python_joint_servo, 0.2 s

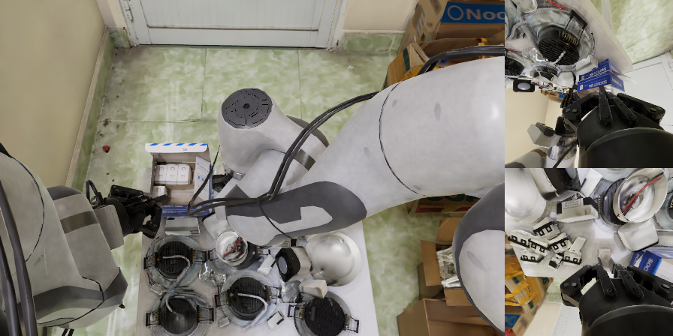R joints 9 31 22 -121 -31 152 50, 501 16 33, 9 1 -100, -7 100 1, 21. L joints -69 16 60 -155 -132 133 150, 463 178 81, 58 -51 -63, 66 75 0, 0. Camera 111 -4 848, 49 1 -87, 2 -100 0
right.servo_j([0.153, 0.547, 0.387, -2.110, -0.543, 2.653, 0.870])
right.gripper.move(0.021)
left.servo_j([-1.208, 0.278, 1.040, -2.703, -2.298, 2.321, 2.618])
left.gripper.move(0.000)

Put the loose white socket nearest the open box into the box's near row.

right.servo_j([0.099, 0.432, 0.457, -2.136, -0.457, 2.568, 0.803])
right.gripper.move(0.000)
left.servo_j([-1.208, 0.294, 1.034, -2.706, -2.305, 2.322, 2.618])
